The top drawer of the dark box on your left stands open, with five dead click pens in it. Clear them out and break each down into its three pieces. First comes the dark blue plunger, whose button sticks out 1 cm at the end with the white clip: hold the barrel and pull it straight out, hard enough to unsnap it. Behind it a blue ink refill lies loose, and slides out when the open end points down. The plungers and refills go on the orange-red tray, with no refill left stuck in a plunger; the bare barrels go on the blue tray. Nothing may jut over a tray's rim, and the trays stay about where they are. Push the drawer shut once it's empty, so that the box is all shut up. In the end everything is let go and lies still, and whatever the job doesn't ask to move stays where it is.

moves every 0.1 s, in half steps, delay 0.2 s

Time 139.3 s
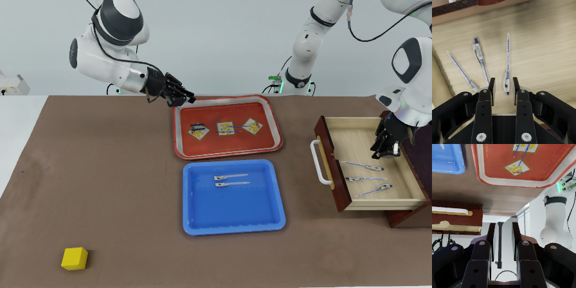C554 R485650403578560518477501597020e405578503 L625667360500600500523500597027e625588479

R534476480502494504500 L508532500498508500500
R524486486 L506526498500506500500
R516494494 L506520496498506500500
R512498498 L506518494498506500500
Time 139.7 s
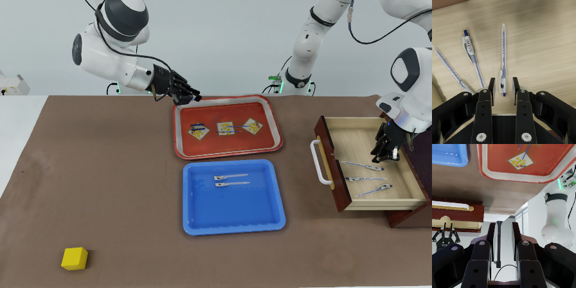C554 R490646399577561520475501597020e406578499 L628675361500600500523500597027e626588480

R510498500 L504518492498506500500
R510498502 L504516492
R510498502 L504514492
R510498502 L504514492
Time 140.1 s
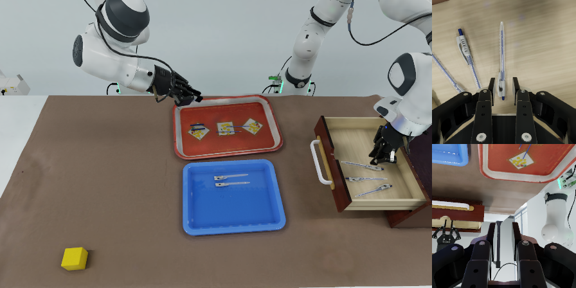C554 R490646399577561520474501597020e407579498 L629678362500600500524500597027e627588479

R510498502 L502512492
R510498502 L502506492
R508498502 L500500490
R506498500 L502496490
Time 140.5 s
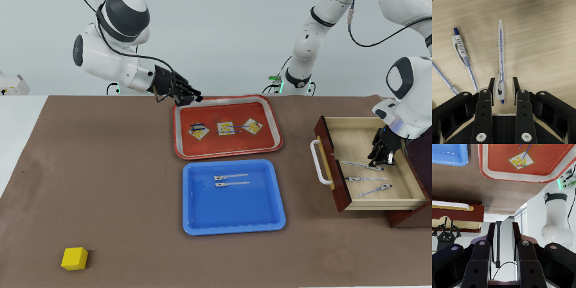C554 R490645399577561520474500597020e407579498 L629681362500600500524500597027e627589479

L502494490
L500494490
L500494490
L500494490
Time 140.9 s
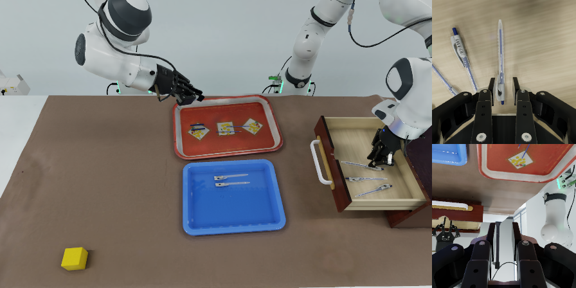C554 R492645399576562521474500596020e407579497 L629682362500600500524500597027e628589479

L500494490
L500494490
L500494490
L500494492
L498494494
L498494494
L498494494
L498494494
L500494494
L500494494
L500496496
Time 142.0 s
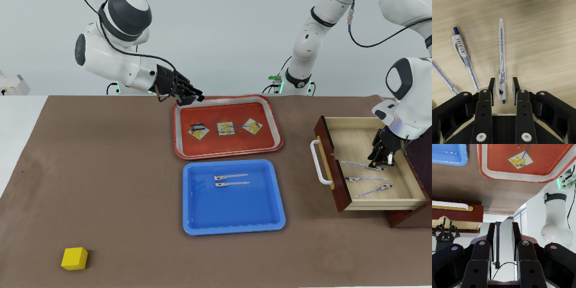C554 R492645399576562521474500596020e407579497 L629682361500600500525500597027e628589479

hold
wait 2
L498472500
L498444500
L496410504502488502500
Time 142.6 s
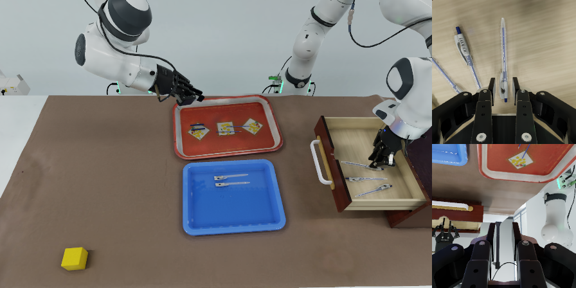C554 R492645399576562521474500596020e407579497 L630681360500600499526501597027e628589479

L492386506502478502500
L486398512502462502500
L482418516502450500500
L478446520502444500500
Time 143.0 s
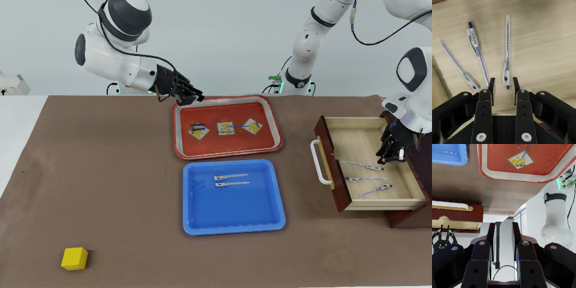C554 R492645399576562521474500596020e407579497 L631670359499600499522501598027e627589478

L478464522502442500500
L480478524502442498500
L484482524502442498500
L484484526502440498500
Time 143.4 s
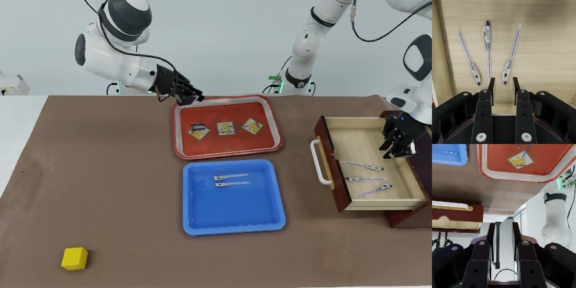C554 R492645399576562521474500596020e407579497 L629663358499600499500501600027e626589479

L486486526502440498500
L486486526502440498500
L486488526502440498500
L486488526502440498500
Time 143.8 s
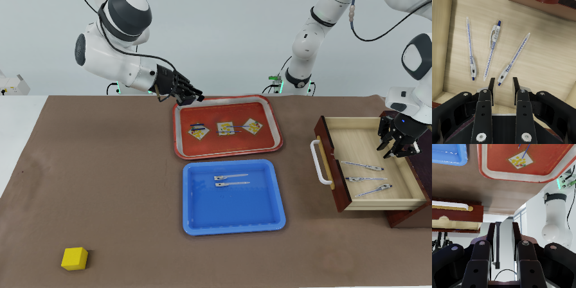C554 R492645399576562521474500596020e407579497 L628663358499600499470501595027e625588479

L486488528502440498500
L486488528502440498500
L486488528502440498500
L486490528502440496500
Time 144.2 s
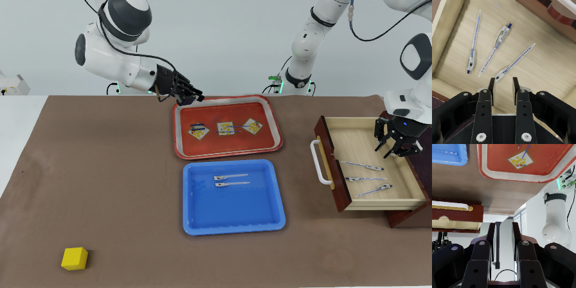C554 R492645399576562521474500596020e407579497 L627663358498600499445500583027e624588479

L486490530502440496500
L486490530502440496500
L486490530502440498500
L488492532502440498500
